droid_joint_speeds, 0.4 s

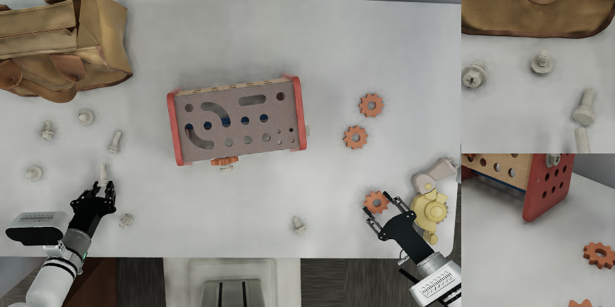R joints -19 90 -100 -65 -56 -51 57, 268 -319 45, 64 49 -60, 68 -72 14, 48. L joints -15 -70 153 108 -7 -41 -91, 310 280 53, 49 -9 -87, 4 -99 12, 25. Camera 489 4 858, -13 0 -99, 0 -100 0

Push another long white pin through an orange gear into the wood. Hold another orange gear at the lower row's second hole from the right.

[0.00, 0.22, 0.04, -0.08, -0.11, -0.02, -0.66, 0.39, 0.03, -0.03, -0.11, 0.12, -0.14, 0.21, -0.14, 0.79]
